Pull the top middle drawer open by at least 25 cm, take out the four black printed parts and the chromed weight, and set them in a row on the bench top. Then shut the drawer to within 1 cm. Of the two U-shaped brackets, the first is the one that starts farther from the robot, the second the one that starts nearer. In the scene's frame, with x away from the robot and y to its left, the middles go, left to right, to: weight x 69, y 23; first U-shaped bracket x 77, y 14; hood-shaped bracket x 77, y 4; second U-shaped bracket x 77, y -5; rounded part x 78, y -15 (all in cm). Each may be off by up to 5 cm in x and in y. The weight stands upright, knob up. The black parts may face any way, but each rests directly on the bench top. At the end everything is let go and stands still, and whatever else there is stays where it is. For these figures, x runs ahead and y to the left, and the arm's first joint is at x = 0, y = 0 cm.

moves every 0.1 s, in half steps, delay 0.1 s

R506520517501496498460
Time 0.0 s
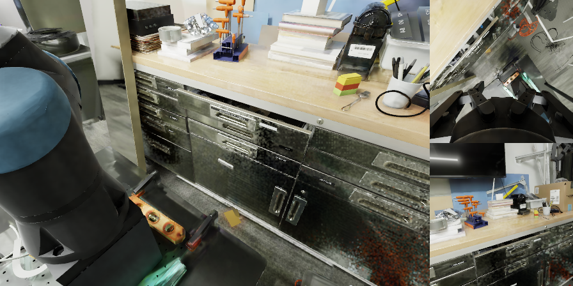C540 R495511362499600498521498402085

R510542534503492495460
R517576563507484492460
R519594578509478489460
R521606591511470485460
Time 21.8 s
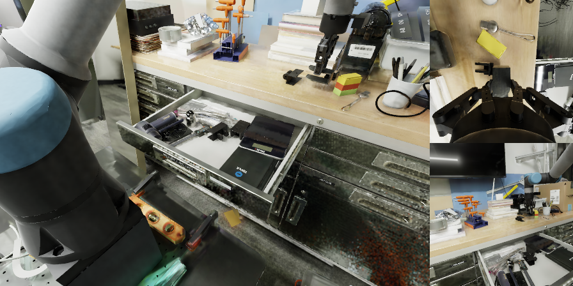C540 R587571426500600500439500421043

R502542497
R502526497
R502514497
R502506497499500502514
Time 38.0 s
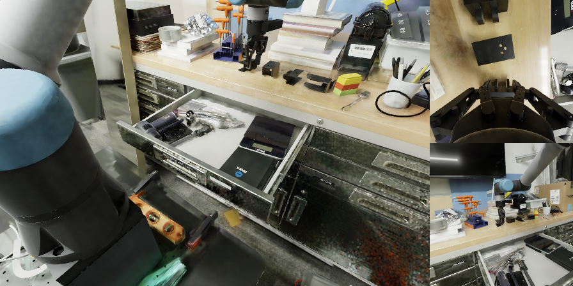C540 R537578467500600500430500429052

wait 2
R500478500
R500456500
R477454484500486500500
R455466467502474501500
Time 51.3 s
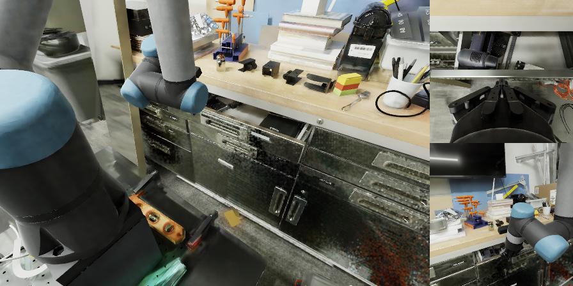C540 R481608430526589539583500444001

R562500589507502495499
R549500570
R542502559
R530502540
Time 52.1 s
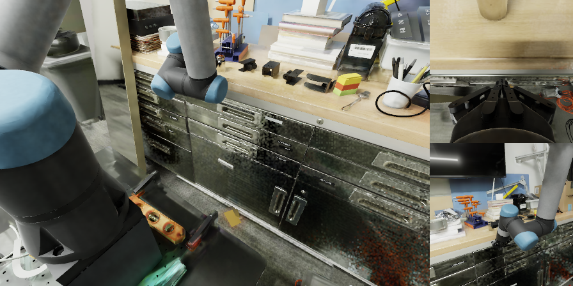C540 R493608448528587541583500444001

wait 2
R487498479
R471494458
R458454436500500500540
R453414433500498500540
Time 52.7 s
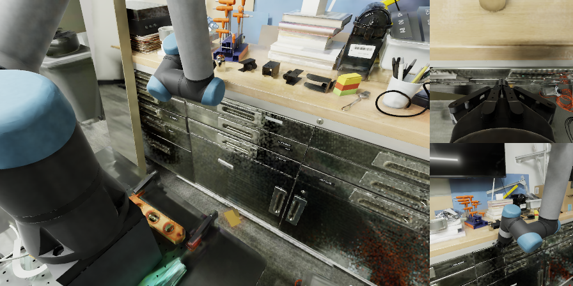C540 R490606441528587541583500444002

R459370444501498498540
R469358459501500498540
R483376478501500498540
R490404489500500500540
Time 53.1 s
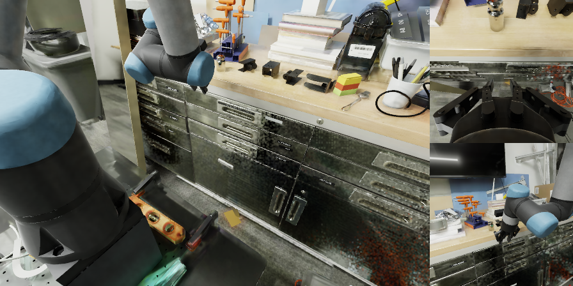C540 R484583433528587541583500444054

R494452499500500500531
R496476500500500500519
R497498501500500500506
hold
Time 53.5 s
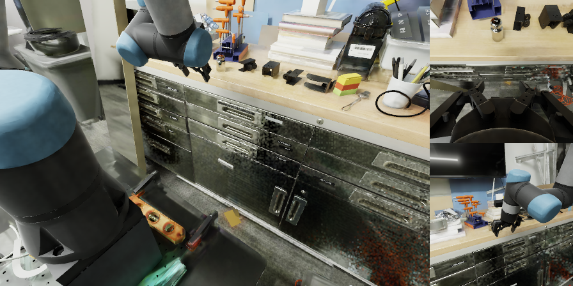C540 R483577432528587541583500444085

hold
hold
hold
hold
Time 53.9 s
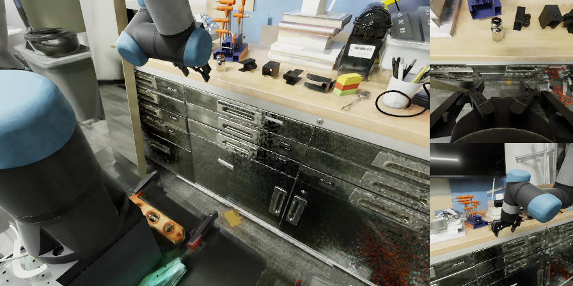C540 R483577432528587541583500444085

hold
hold
hold
hold
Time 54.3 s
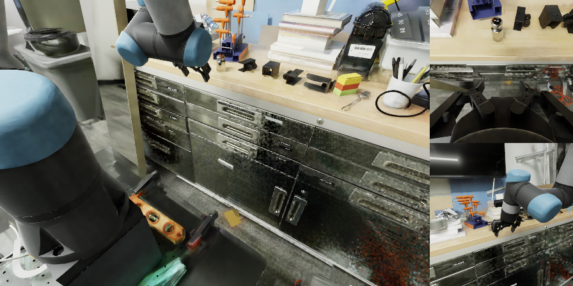C540 R483577432528587541583500444085

hold
hold
hold
hold
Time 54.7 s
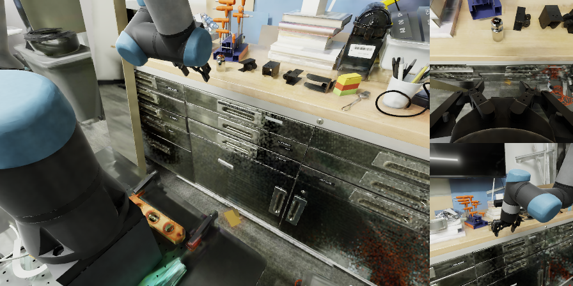C540 R483577432528587541583500444085

done
